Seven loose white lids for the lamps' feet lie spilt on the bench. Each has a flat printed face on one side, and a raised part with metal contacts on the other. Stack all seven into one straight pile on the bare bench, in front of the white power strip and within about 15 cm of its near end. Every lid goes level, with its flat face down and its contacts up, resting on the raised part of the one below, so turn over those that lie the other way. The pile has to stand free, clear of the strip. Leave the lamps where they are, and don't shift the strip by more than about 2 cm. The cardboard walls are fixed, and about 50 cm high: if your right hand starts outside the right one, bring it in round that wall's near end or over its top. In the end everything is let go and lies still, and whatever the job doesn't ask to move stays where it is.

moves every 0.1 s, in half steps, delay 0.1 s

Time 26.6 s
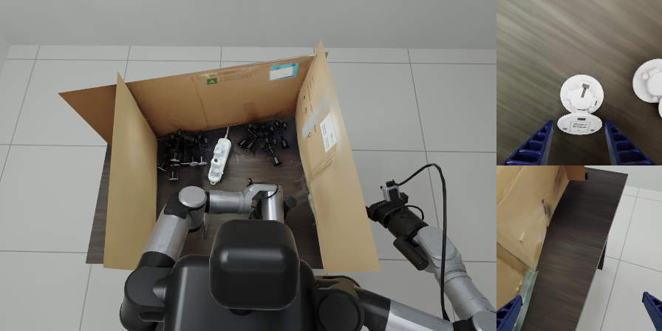C570 R597773322470559575594504535104e613686219 L508827310489599509587505550047e454735298

L502500499500500500477
L502500499500500500477
L502500499500500500487
L502500499500500500488
L502500499500500500488
hold
L500480500
L500458500
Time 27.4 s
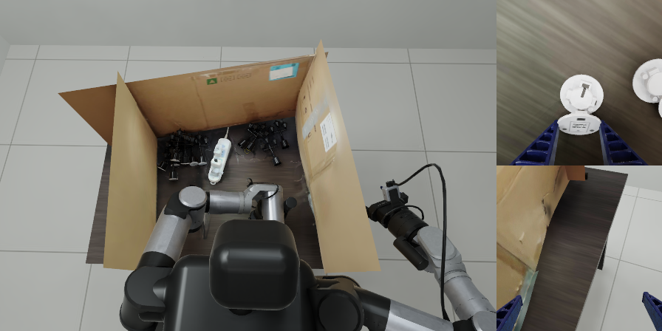C570 R597773322470559575594504535104e613686219 L508826310489599509587505550037e452735298

L470464529483506487490
L440482555467512475490
L418502574467506477490
L432514561467506477490
L456526540481500487490
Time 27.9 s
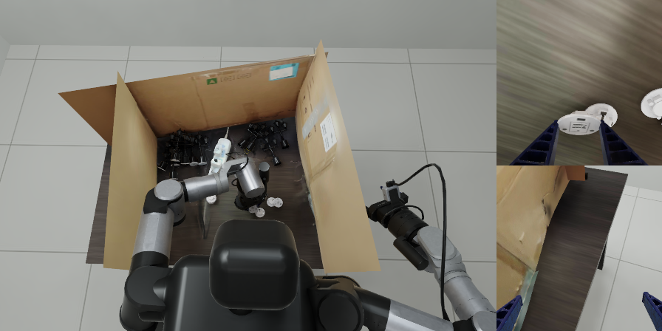C570 R597773322470559575594504535104e613686219 L497822319504599487592501540037e439732302

L478532521495494497490
L502522499
L502514499
L502508499
hold
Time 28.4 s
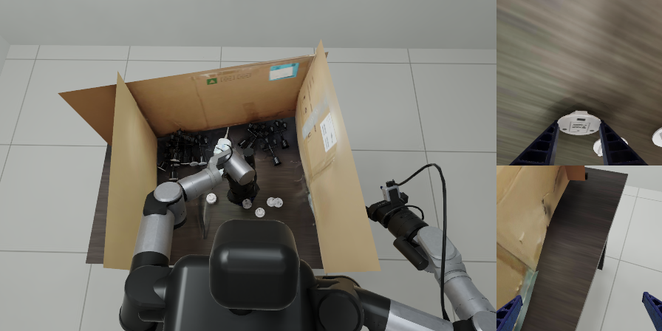C570 R597773322470559575594504535104e613686219 L492827323508598482591500541037e439734301

hold
hold
L501500498498502499514
L501500498498502499507
L500478500
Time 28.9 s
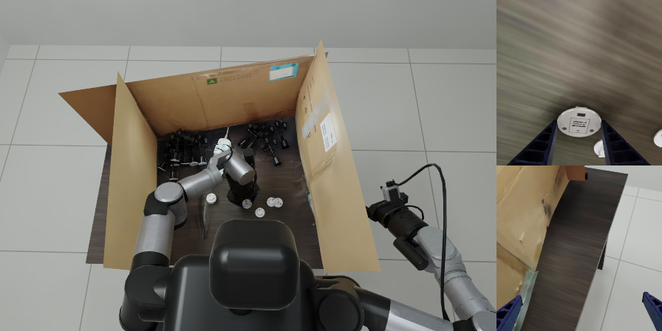C570 R597773322470559575594504535104e613686219 L492828323508598481591500540043e439734301

L502458501502504501500
L498464506510532501500
L497482505516558500500
L493492504518566501500
L491494504520570501500
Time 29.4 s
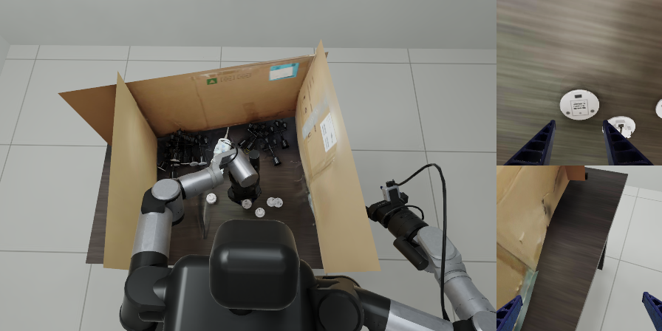C570 R597773322470559575594504535104e613686219 L492822323504599487599498513044e438731302

L493494504518564501500
L495494503515556500500
L497504503510536501500
L498512501506518502500
L498508501502508501500
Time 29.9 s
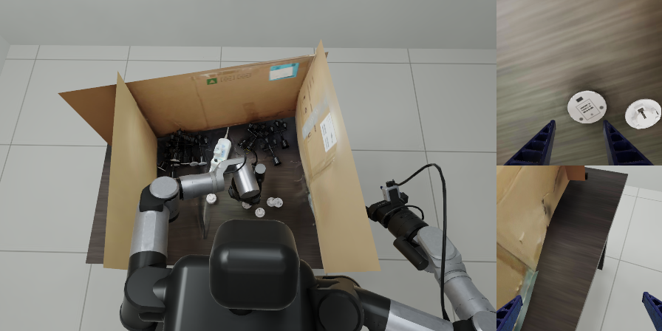C570 R597773322470559575594504535104e613686219 L491822324500600499594500466044e436729303

hold
hold
hold
L499512502
L499524502
L502524499
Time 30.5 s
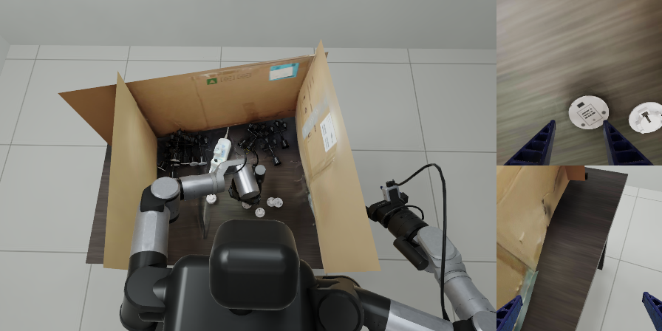C570 R597773322470559575594504535104e613686219 L490825324500600500593500464044e437729303

L505516497
L502510499
L498506499
L498502501
L498502499
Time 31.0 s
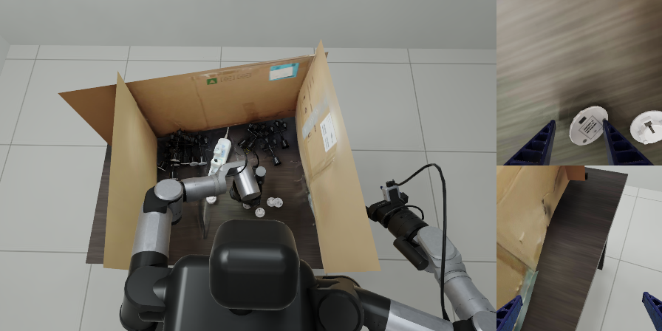C570 R597773322470559575594504535104e613686219 L491828324500600500593500464044e438731302

hold
hold
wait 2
L500500500500500500460
L500498500500500500460
L500498500500500500471
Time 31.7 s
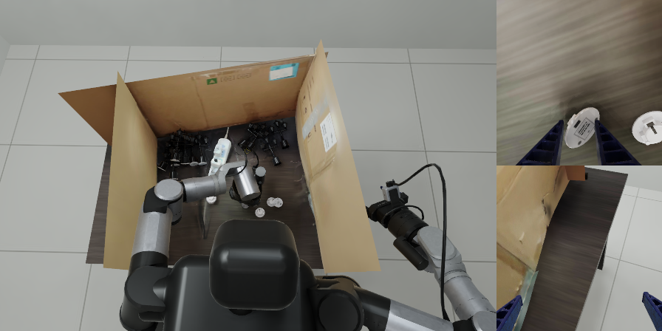C570 R597773322470559575594504535104e613686219 L491828324500600500593500464025e438731302

L500498500500500500480
L498494499500500500481
L498492501500500500481
L498490501500498500482
L498488501500498500484
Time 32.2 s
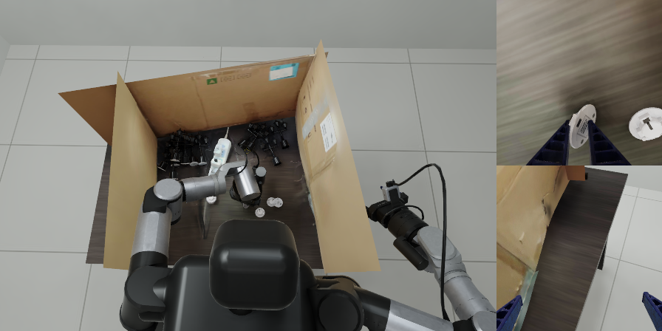C570 R597773322470559575594504535104e613686219 L491827324500600500593500464017e438730303

L484474498504500509485
L473462493508500519487
L438472475517502544492
L403484460528502567492
L424502459522504558492
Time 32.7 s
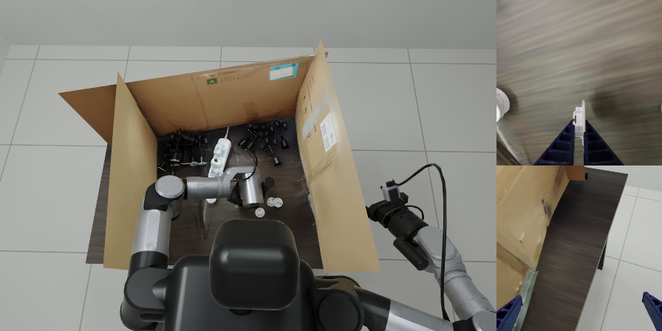C570 R597773322470559575594504535104e613686219 L480821320476597509591526467009e440728304

L446514476514504541492
L469520494507500520492
L490524497
L498512501
Le508492502
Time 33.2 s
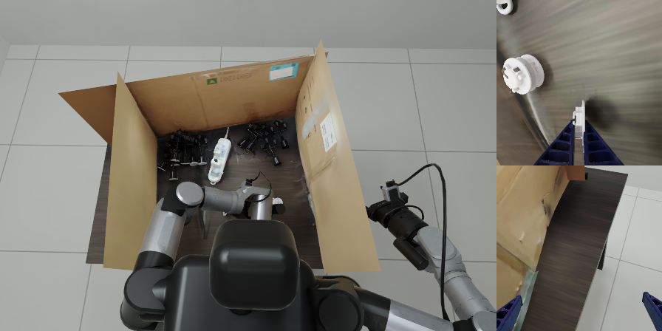C570 R597773322470559575594504535104e613686219 L471824315453587518581550469009e449731301

Le507490504
hold
hold
hold
L502498501500500500532
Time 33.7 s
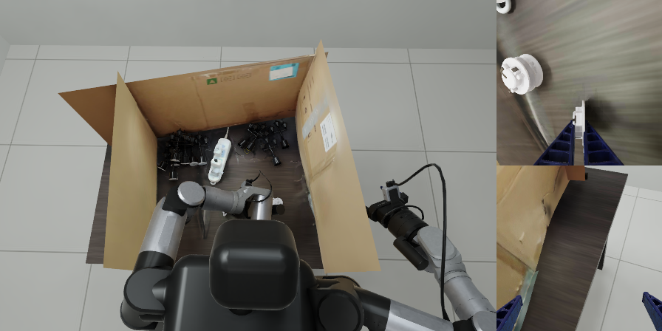C570 R597773322470559575594504535104e613686219 L471825315453587518581550469009e450730301

L504496499500500500532
L507492498500500500523
L509490498500500500505
L511488499511482497500
L509486498520462493500e505488505
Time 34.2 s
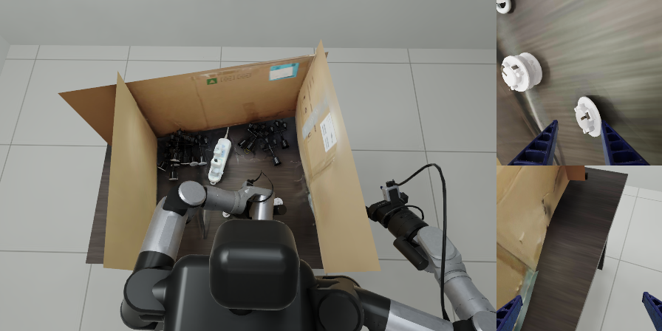C570 R597773322470559575594504535104e613686219 L472823315453586518582550472039e451730301

L504494499532440488500e495494505
L498502506543424485500
L493508504544418483500
L494508500544418483500
L493508502544418483500
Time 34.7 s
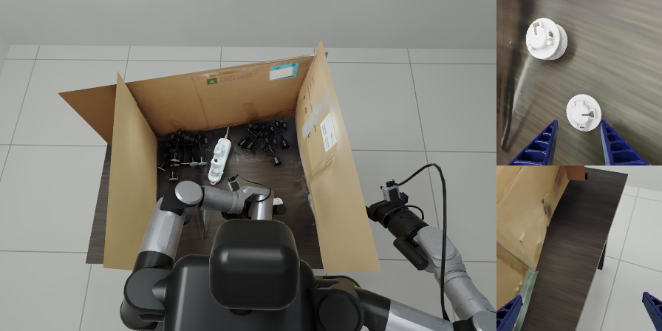C570 R597773322470559575594504535104e613686219 L473823315453586519582535544040e449731301

L496508501542418482500
L494506500539426485500e486506498
L494506500535434486500e492502500
L495502503519466492500
L495502503502494499500
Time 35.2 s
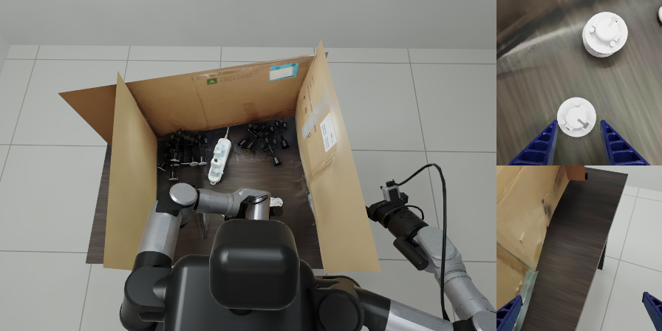C570 R597773322470559575594504535104e613686219 L472825315453586518537501593040e445734300

hold
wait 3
L498502499
L497504495
L497508495
L499512498
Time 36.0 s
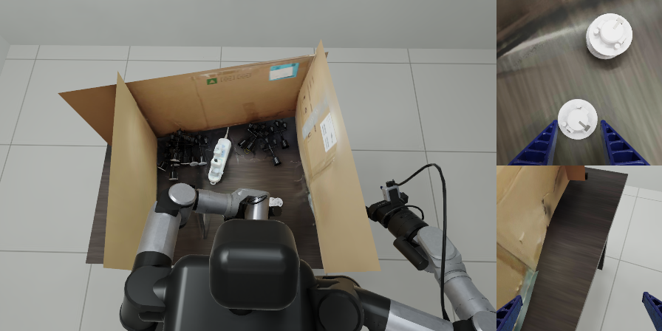C570 R597773322470559575594504535104e613686219 L472826315453587518536501593040e445734300

L500512500e511490505
L501510498e513486506
L499502504
hold
hold
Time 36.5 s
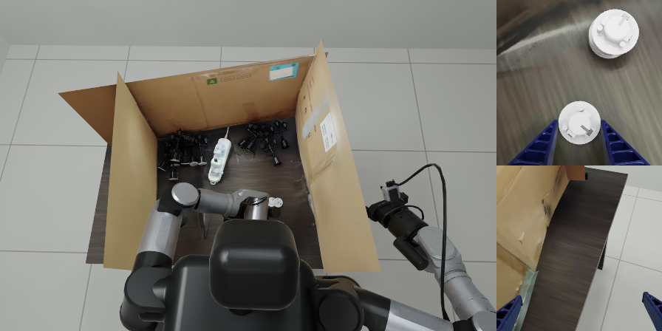C570 R597773322470559575594504535104e613686219 L471828315453587518536501593040e446733301

hold
L502500501502500501470
L502500501502500501470
L500500500500500500482
L499500502500500500490
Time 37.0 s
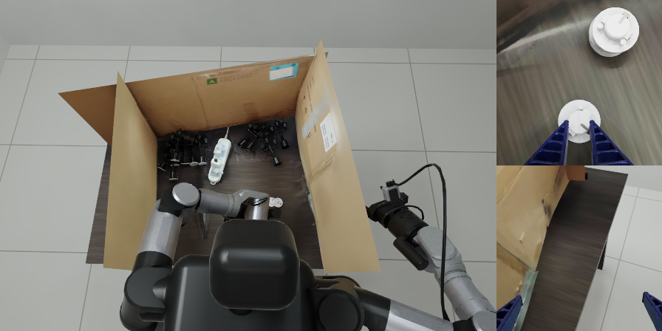C570 R597773322470559575594504535104e613686219 L472828315453587518536500593020e446733301

L499500502500500500490
L499500502500500500490
L500476500
L500454500
L475440524500492500490
L448436546500484500490
L427458565502478501490e446450523
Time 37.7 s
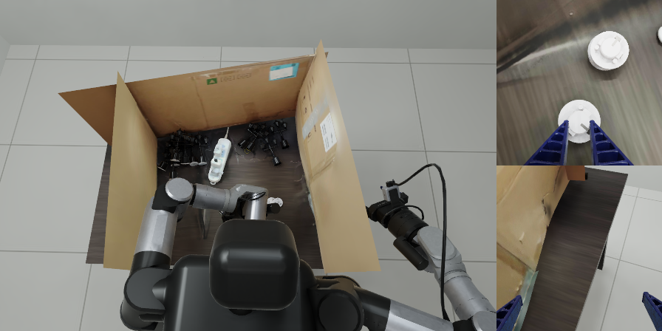C570 R597773322470559575594504535104e613686219 L468819317452587515532501595020e442728303

L424486569502476499490e453464512
L444510549502484501490
L474526520502492501490
L494526500
L496518499
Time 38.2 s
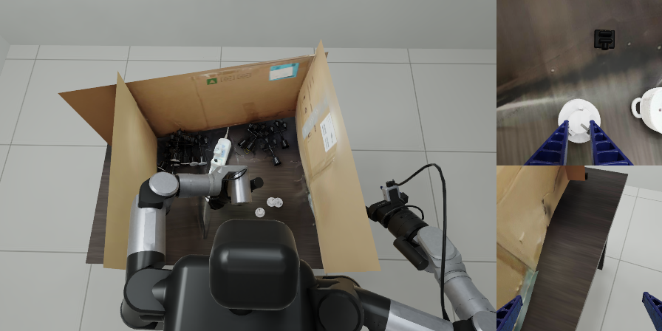C570 R597773322470559575594504535104e613686219 L456818329451587510519499598020e434723306

L500510500
L500504500
hold
hold
L501500498499500502518
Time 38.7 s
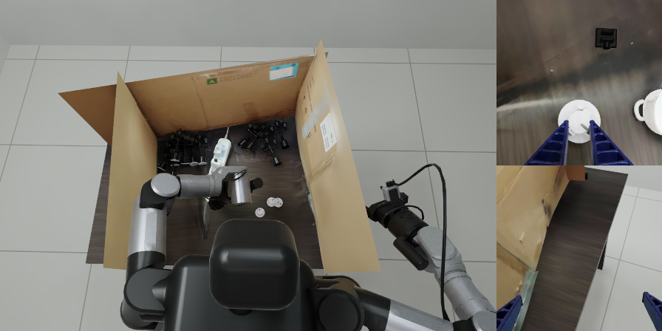C570 R597773322470559575594504535104e613686219 L456820329451587510519499598020e435724305

L501500498499500502518
L498500499500500500512
hold
hold
hold
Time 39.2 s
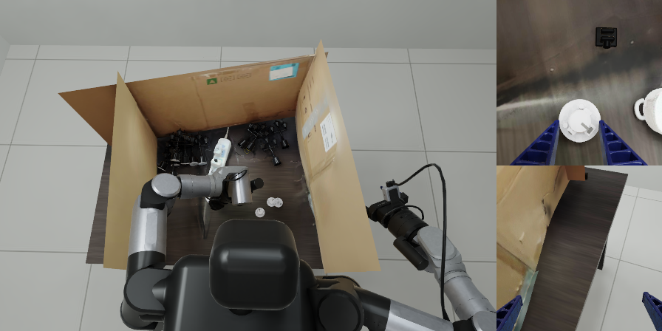C570 R597773322470559575594504535104e613686219 L456820329451586510519499598037e435724305

hold
L502480499500504500500
L505462497
L544474491498532499500
L577498483498560499500
L599514470499574498500
L596514472499576498500
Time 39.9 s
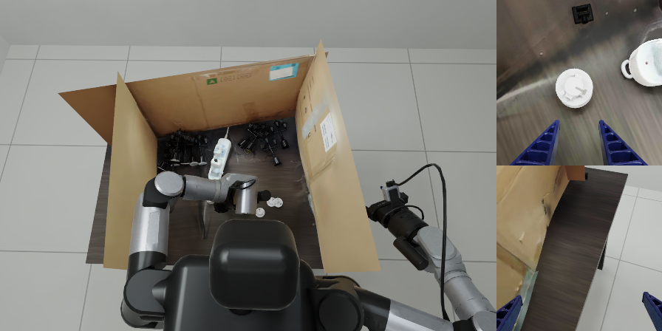C570 R597773322470559575594504535104e613686219 L466816326456587523547500588037e439722306

L599514470498578499500
L598514472498576499500
L597516470498576499500
L596514472498576499500e522524487
L588512474498568499500e512530487
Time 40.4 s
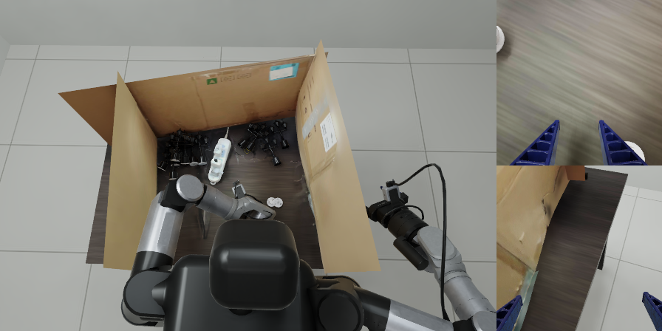C570 R597773322470559575594504535104e613686219 L492820320483588545594501535037e450723305

L580514471497558497500
L553516481499538498500
L525520492500518500500
L509512498500506500500e494526490
L502504499e489522493
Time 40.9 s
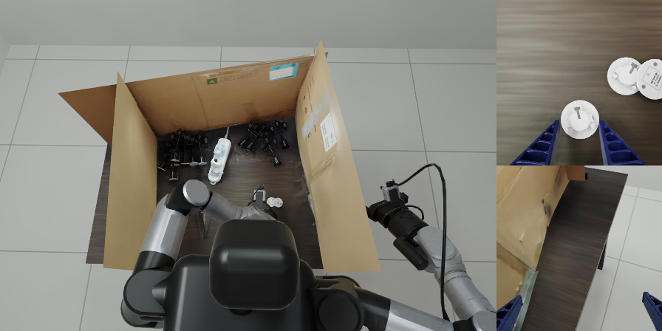C570 R597773322470559575594504535104e613686219 L506824315501588547600500499037e452727302

hold
hold
hold
L500508500
L500518500
L501518498
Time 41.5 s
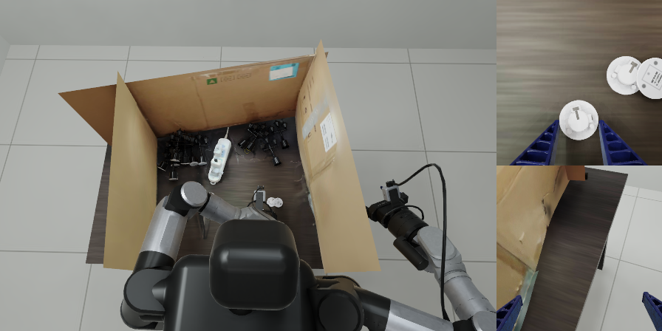C570 R597773322470559575594504535104e613686219 L506826315501588547600499499037e451730301

L501512498e491528487
L501506498e490524489
L497504497
hold
hold
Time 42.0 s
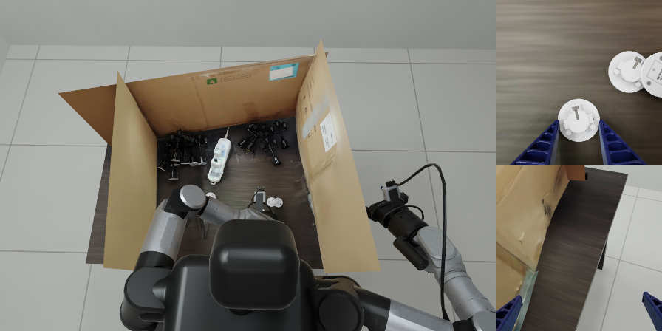C570 R597773322470559575594504535104e613686219 L506828315501588547600500498037e450734300

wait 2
L500500500502500501473
L500500500502500501473
L501500498499502502484
L503500497499502502490
L503500497500500500490
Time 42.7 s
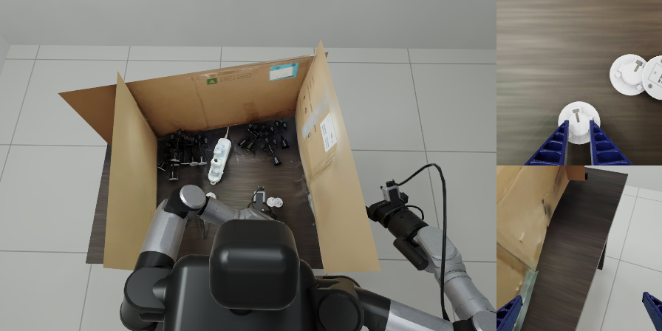C570 R597773322470559575594504535104e613686219 L506828315501588547600500498020e450733300

L503500497498500499490
L501478498
L501456498
L473450509502472501490
L444458516500442500490
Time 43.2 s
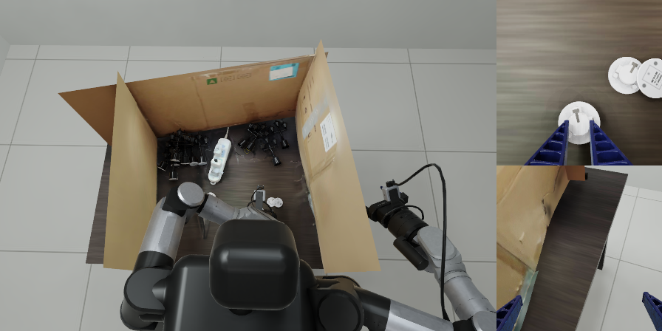C570 R597773322470559575594504535104e613686219 L504822315498588547600500503020e449731301

L428474520500426500490e476516496
L424486521501422498490e477520494
L418492520498420499490
L417490524500420500490
L420490522500418500490
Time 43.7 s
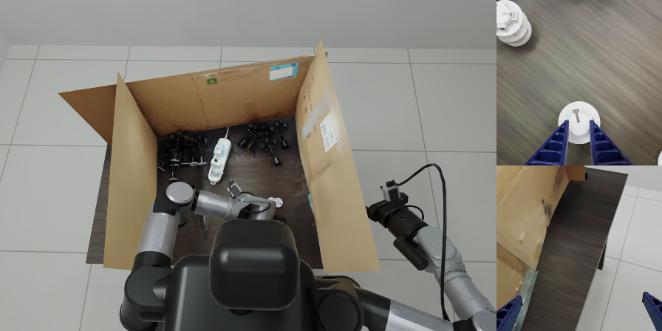C570 R597773322470559575594504535104e613686219 L485816321469588535575500566020e443733301

L418490522498418499490e477484510
L420490522498420499490e474476514
L422486529501420502490
L425488524499424502490
L428492520500430500490
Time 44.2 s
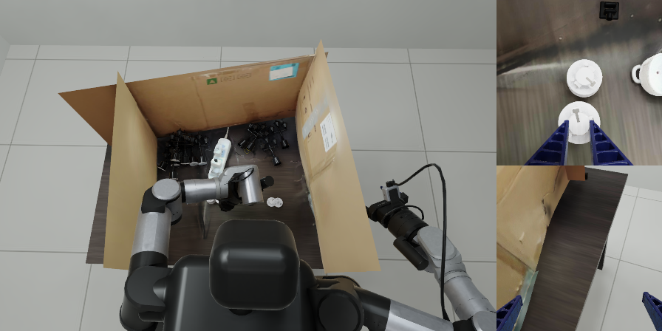C570 R597773322470559575594504535104e613686219 L464814326453588504509500600020e437731302

L455510513500456500490e486484507
L481526503500480500490e503488505
L493522504502494501490
L498516499
L503510497
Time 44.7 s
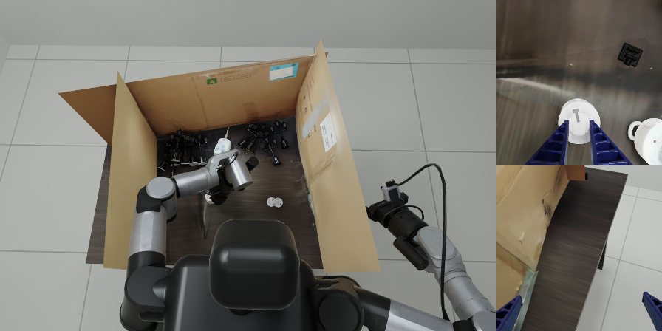C570 R597773322470559575594504535104e613686219 L455817329454588491480500598020e434729303

L502504499e508494502
Le507492504
hold
hold
hold
